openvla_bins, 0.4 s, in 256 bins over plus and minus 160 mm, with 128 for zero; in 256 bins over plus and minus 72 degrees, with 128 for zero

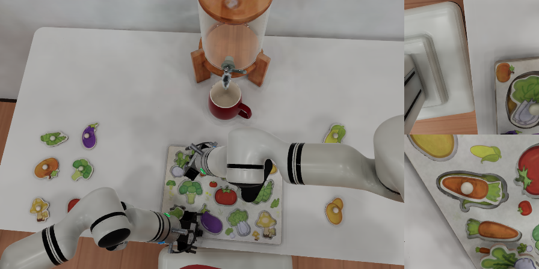R -26 67 805, -29 7 96, -49 84 -21, 13. L -10 239 786, 44 32 84, 18 -95 26, 0. Camera 836, -5 -28 -96

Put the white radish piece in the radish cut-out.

108 131 141 128 125 119 0 128 128 128 128 128 128 0
